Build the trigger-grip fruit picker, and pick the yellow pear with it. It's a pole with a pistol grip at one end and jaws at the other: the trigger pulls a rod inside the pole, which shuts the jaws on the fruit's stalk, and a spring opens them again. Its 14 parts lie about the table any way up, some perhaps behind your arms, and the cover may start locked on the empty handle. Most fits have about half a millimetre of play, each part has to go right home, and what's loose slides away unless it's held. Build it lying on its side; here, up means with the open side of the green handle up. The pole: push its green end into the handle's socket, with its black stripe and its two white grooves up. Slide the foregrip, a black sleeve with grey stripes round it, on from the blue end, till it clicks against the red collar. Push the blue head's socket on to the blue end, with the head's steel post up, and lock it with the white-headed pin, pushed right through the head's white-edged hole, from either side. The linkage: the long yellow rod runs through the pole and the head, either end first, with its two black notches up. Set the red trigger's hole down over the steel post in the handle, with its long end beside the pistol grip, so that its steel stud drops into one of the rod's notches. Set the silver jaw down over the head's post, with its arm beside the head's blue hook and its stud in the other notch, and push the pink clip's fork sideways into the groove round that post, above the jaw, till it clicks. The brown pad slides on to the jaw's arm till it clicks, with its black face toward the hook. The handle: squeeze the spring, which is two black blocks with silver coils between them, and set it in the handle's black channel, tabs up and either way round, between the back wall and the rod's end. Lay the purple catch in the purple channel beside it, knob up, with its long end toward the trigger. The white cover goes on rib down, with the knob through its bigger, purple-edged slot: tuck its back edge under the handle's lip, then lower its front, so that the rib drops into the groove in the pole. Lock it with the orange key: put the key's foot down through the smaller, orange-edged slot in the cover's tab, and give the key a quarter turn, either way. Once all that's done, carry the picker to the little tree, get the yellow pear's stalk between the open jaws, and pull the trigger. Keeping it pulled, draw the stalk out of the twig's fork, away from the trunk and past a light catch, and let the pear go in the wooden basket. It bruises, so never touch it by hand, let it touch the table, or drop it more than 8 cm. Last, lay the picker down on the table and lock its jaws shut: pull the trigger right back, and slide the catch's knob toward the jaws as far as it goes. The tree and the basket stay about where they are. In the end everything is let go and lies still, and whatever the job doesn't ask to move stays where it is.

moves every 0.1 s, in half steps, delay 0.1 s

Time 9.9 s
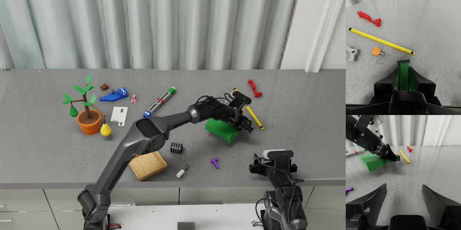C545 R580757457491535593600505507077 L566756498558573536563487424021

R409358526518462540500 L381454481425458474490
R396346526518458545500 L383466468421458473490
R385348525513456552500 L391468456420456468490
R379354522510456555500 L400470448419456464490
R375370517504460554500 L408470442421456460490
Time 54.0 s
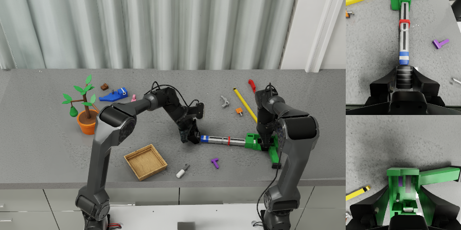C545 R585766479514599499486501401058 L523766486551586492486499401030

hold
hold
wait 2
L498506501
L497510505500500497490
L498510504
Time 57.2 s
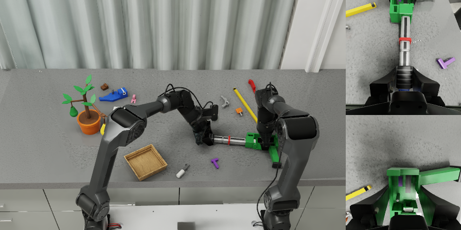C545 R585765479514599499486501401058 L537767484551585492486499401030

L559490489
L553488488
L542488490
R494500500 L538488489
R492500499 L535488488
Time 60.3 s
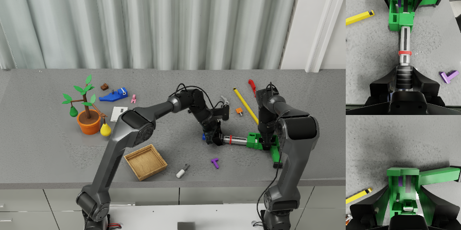C545 R586765479516599499484501401058 L544767485549587490484498401030

R496500501 L549492487
R494500500 L554492483502498493490
R492500499498494501490 L555492481502498493490
R490500501500494503490 L555490481502498493490
R487500500500494503490 L554490480502498493490
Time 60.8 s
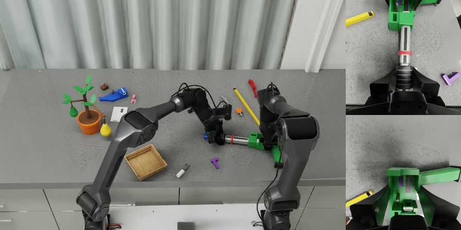C545 R588765479517599499483502402058 L546767485547588489483497401030

R484502500500492503490 L554488480503498492490
R483502499498492504490 L551488480502498490490
R482502500498492504490 L551488480502496490490
R482502500498492504490 L550488481504496489490
R482502500500492506490 L550488481504496489490
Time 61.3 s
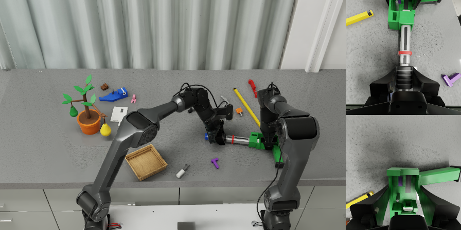C545 R588765479517599499482502402058 L546767485546588489483497402030

R482502500500492506490 L542488482504496489490
R482502500500492506490 L535488486504496489490
R482502500500492506490 L535488486504496489490
R482500500500492506490 L538488486504498489490
R483500502501494504490 L538486489504498489490
R483500502501494504490 L538486489504498489490
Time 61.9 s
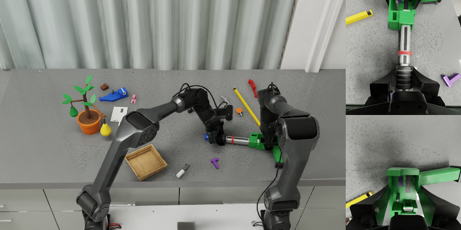C545 R588765479517599498483501401058 L546768485546588489484496401030

R483500502501494504490 L538486489504498489490
R489500502500494503490 L536488490505498490490
R493500501 L535488491505496490490
R493500501 L535486491503496492490
R490500501 L535488491503496492490
R490500501 L535486491505496490490
R493500501 L535486491505496490490
R493500501 L535488491505496490490
R491500502 L535488491503496492490
R491500502 L535486491505496490490
R493500501 L533488490505496490490
R493500501 L535488491503496492490
R491500502 L522490495503500495490
R491500502 L511494498503502497490
R493500501 L519494494
R493500501 L529492491
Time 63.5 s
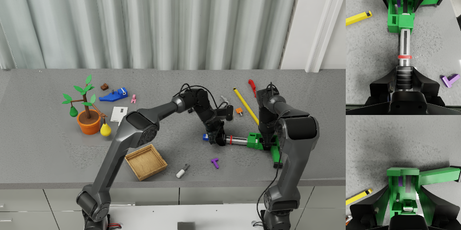C545 R587765479516599499484501401058 L547768484546588488483496402030

R496500501 L538492491505500496490
R496500501 L543492489505500496490
R496500501500494500490 L548492488505500493490
R496500501498492501490 L551492485505500493490
R493500501498492501490 L552492484503498492490
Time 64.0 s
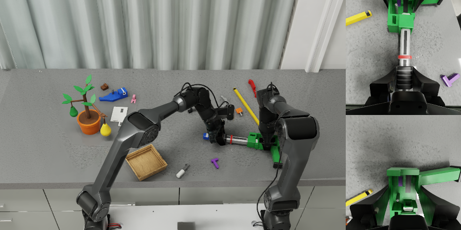C545 R587765479516599499482501402058 L547767485545589488482496402030

R490500501500492503490 L554492483503498492490
R489500502500490503490 L550492481503498492490
R487500500500490503490 L548492482503498492490
R486500502500490503490 L547492481505498490490
R486500502500490503490 L547492481504498489490
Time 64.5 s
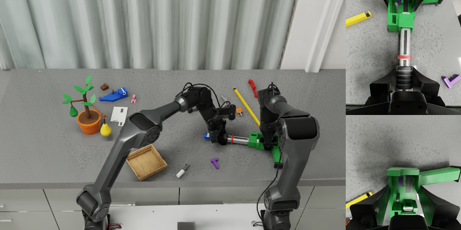C545 R588765479516599498481502402058 L548768485544589488481495402030

R486500502500490503490 L537492484504496489490
R486500502500490503490 L529492488505496490490
R486500502500490503490 L529492488505496490490
R487500500500492503490 L531492490505498490490
R487500500500492503490 L533492490505498490490
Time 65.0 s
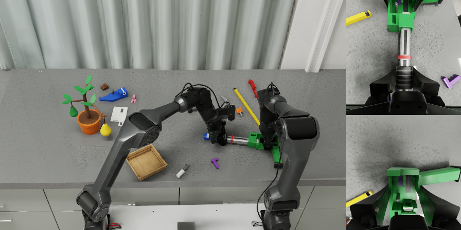C545 R588765479516599499482501402058 L548768485544589488482495402030

R487500500500492503490 L533492490505498490490
R487500500500492503490 L533492490503498492490
R489500502500492503490 L533492490503498492490
R490500501500492503490 L532492491505498490490
R494500500498494501490 L530492492503498492490
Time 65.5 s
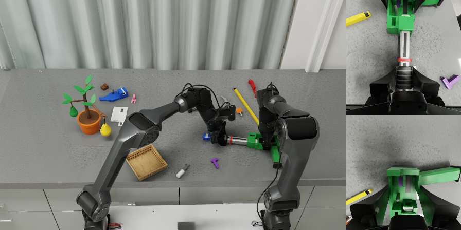C545 R586765479515599499483501401058 L548768484544589488482495402030

L527492495505498493490
L526492496505498493490
L523492499505498493490
L521492497505498493490
L521492497505498493490
L521492497505498493490
L521492497505498493490
L521492500505498493490
L523492499505498493490
L521492497505498493490
L521492497505498493490
L520492499505498493490
L510496499503500497521
L500500500500500500521
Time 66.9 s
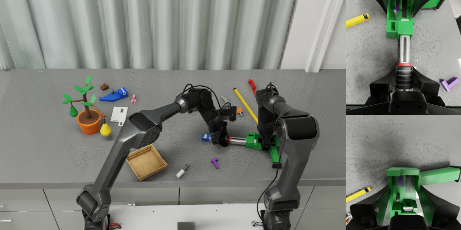C545 R585765479514599499485501401058 L549768484545588488482495402031

L502498499500500500517
R518498500500506494490 L496492501
R524498500500508494490 L484474506
R521500500500508494490 L472454511502498499500
R517500501500506494490 L468422509506496495500
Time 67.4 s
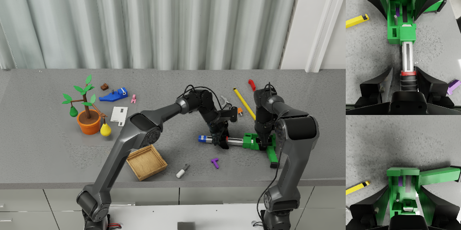C545 R583765479512599499489500401058 L550768483546588487482495402049

R510500499 L467392510511494491500
R504500499 L460400524510480497500
L450424540507468502500
L428458567505448512500
L411480587503434519500
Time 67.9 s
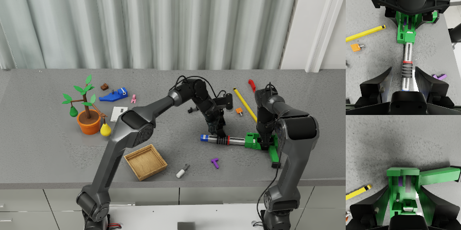C545 R585765479514599499486501401058 L545755487549587496494499400049

L394492604504420520500
L385496615507414520500
L376496617510410518500
L369492618513408515500
L364486614519408513500
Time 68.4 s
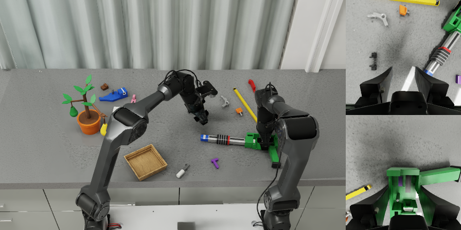C545 R585765479514599499486501401058 L525757506531593518547501412049

L358480611523408512500
L353468608528410508500
L347460605532410507500
L342450601536412506500
L338442597541412505500
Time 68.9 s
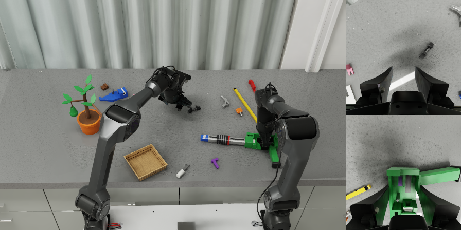C545 R585765479514599499486501401058 L500757524507592538590510457049

L334434590545414503500
L332428584549416502500
L335426575554422501500
L337426571557426501500
L355438561552438503500
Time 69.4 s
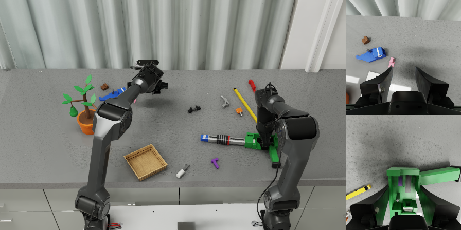C545 R585765479514599499486501401058 L471752538481582554598510519049

L370448551551448504500
L402478539541466507500
L428502530533478511500
L454514521523492515500
L467520517516500515500
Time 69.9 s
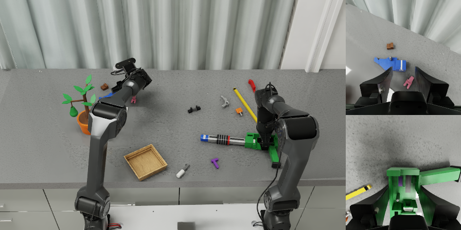C545 R585765479514599499486501401058 L454754545466571562586497551049

L473504515510502518500
L476486515510504518500
L475472514508504519500
L473466515508504519500
L474466512508504519500
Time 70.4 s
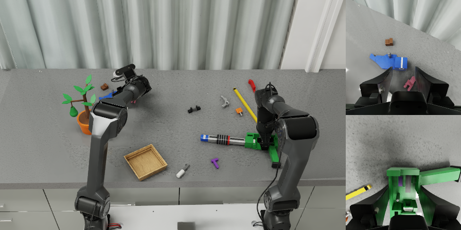C545 R585765479514599499486501401058 L454760545466570563586495551049

L474466512508504519500
L476470512507502518500
L481472508507502515500
L487478506506502510500
L490484503504500507500
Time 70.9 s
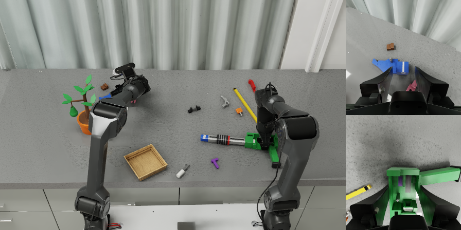C545 R585765479514599499486501401058 L452757546464566565587499549049

L493490501
L496496498
hold
hold
hold
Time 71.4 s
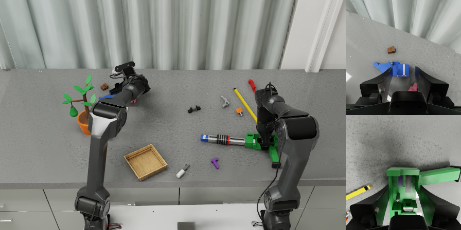C545 R585765479514599499486501401058 L451756547463565567587500549049

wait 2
L497514505
L493528514
L490542519
L490554522
L497552521
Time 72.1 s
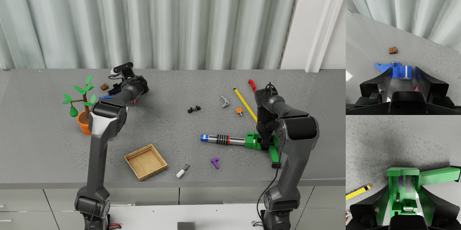C545 R585765479514599499486501401058 L449758548461564566586501551049

L500542518
L505528512
L504516507
L504510505
L504510505
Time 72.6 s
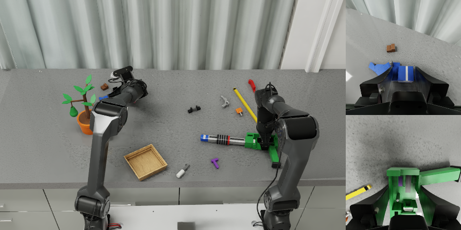C545 R585765479514599499486501401058 L448764550461564566586501550049

L505510503
L505510503
L503508503
L501506502
hold
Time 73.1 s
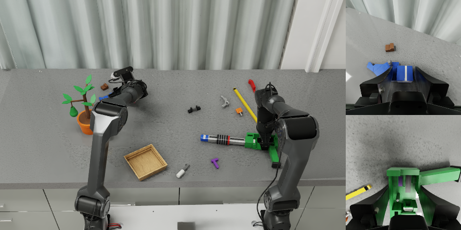C545 R585765479514599499486501401058 L448765550462564566587501550049

hold
hold
L500500500500500500460
L500500500500500500460
L500500500500500500465
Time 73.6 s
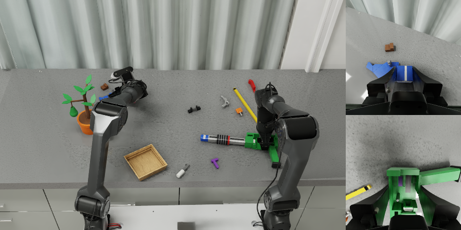C545 R585765479514599499486501401058 L448765551462565566587501549034

L500500500500500500469
L500500500500500500469
L500500500500500500469
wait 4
L504478499
L509454498
L539430490501504502490
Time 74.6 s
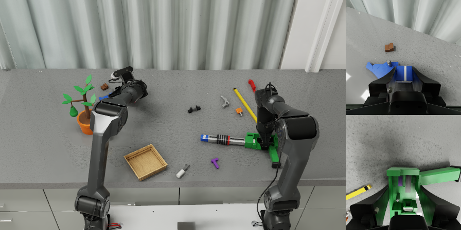C545 R585765479514599499486501401058 L448764551462565566587500549032

L565412484501508502490
L600408469503512500490
L624412460503516500490
L627442451501516502490
L622466448500516500490
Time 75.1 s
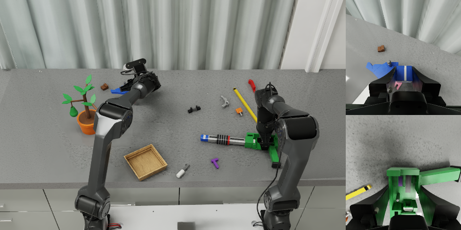C545 R585765479514599499486501401058 L465752547466565568590500544032

L607492450500514500490
L596506452503512500490
L578520456503510500490
L565528460503510503490
L551534467503508503490
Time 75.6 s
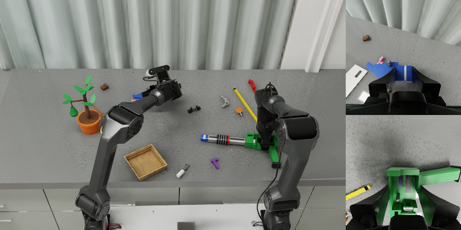C545 R585765479514599499486501401058 L486754537473565571594500535032

L542538475503508503490
L527540485503506503490
L515540493
L505526496
L502510499
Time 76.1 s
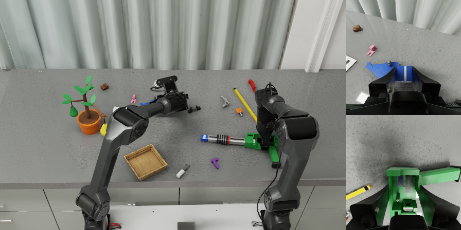C545 R585765479514599499486501401058 L493762533476565572595499532032

hold
L500496497
L500496497
L500496497
L500496497
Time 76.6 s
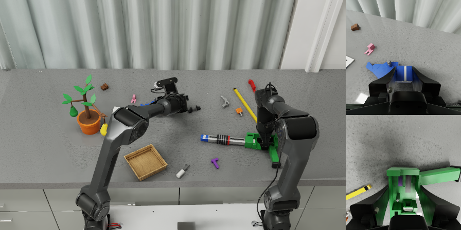C545 R585765479514599499486501401058 L493763534476565573595499532032

L500496497
L500498497
L497498497
L496498498
L496498498
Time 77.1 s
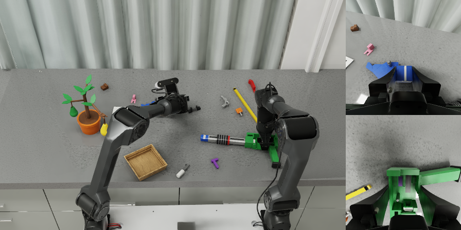C545 R585765479514599499486501401058 L493763533476564573595500531032

L497496500
L497496500
L494504502
L491512502501498502490
L493512501
L494508502
L497506503
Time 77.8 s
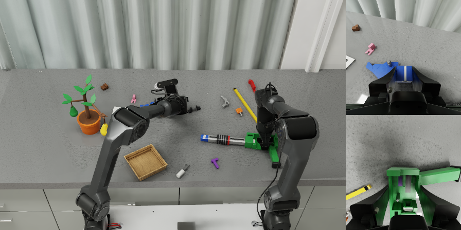C545 R585765479514599499486501401058 L492764533475564573595501531032

L497506503
L498506504
L498506504
L500506503
L501506502
L501504502
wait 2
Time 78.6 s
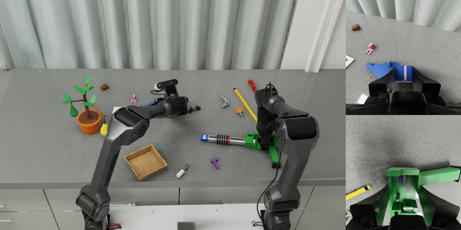C545 R585765479514599499486501401058 L492764533475564573595501532032

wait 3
L500498500500500500517
L500498500500500500517
L500498500500500500514
hold
L504480489
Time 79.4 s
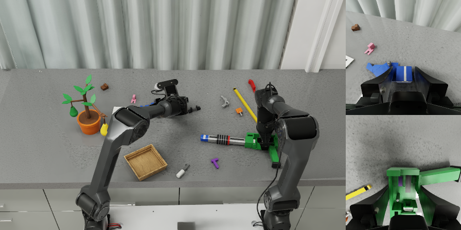C545 R585765479514599499486501401058 L492764533475564573595501531047

L507462481
L485440479488500508500
L466426476478500514500
L449434475462508520500
L441448474452514520500
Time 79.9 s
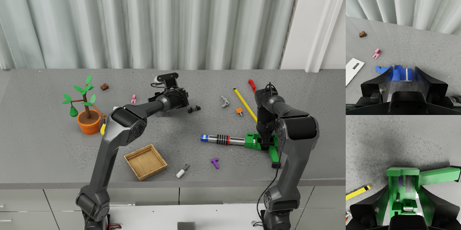C545 R585765479514599499486501401058 L491754531473567570595507530047

L447478472442532518500
L460500469435546511500
L478516469439562502500
L494520471444572493500
L506516476456580482500
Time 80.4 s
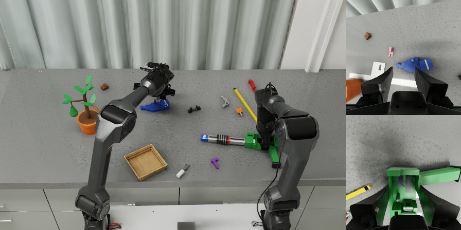C545 R585765479514599499486501401058 L479750526479587544597524499047

L514512480464582473500
L524502488478584466500
L532494494489586459500
L537482503502584453500
L539472509511582451500
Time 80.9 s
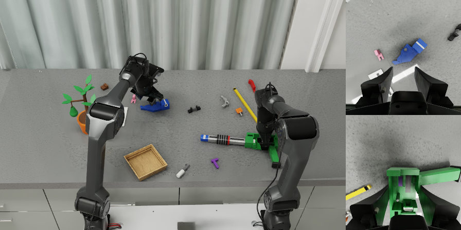C545 R585765479514599499486501401058 L476752524511596526582506443047

L540478516518574450500
L542486522521568451500
L543510526521558453500
L542524527519548455500
L538526526517534459500
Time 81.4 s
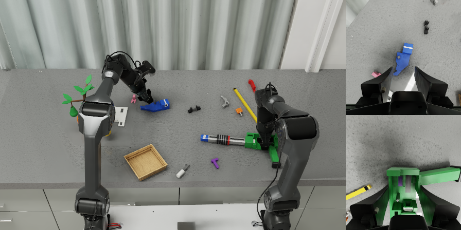C545 R585765479514599499486501401058 L476751527543588520544499410047

L535524525516524463500
L534510518510510468500
L536496514505502472500
L535488510502496475500
L535484510499494474500
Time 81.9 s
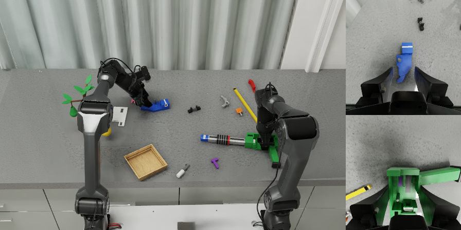C545 R585765479514599499486501401058 L476757529553583518528503404047

L535484507499494474500
L535486507498492476500
L532486507499494477500
L526486506498494483500
L521486503498496486500
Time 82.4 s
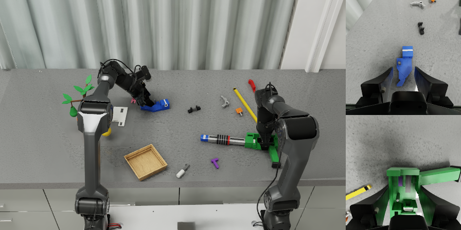C545 R585765479514599499486501401058 L479757530557580519529501404047

L514488501499498490500
L510492499499500493500
L504496499
hold
hold
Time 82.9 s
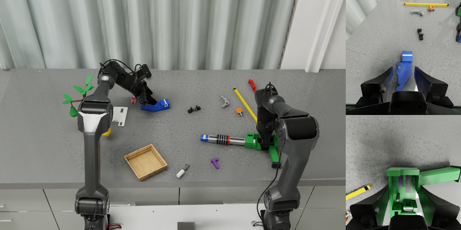C545 R585765479514599499486501401058 L481756530561577520531500405047

hold
L508518501500500500520
L517536504500500500520
L521552509500500500510
L526560509
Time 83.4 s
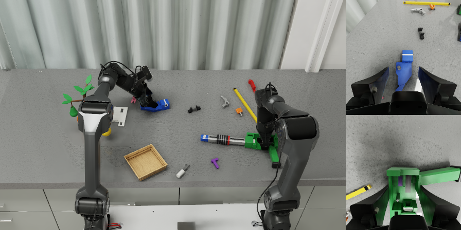C545 R585765479514599499486501401058 L482759531561577519531499405066

L524550506
L520538504
L513520502
L507506502
L506500500
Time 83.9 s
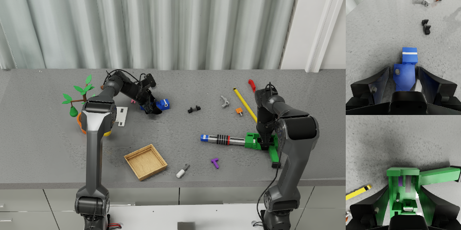C545 R585765479514599499486501401058 L485768532561577519531498405067

L504496499
L504496499
L504496499
L504498499
L502498499
hold
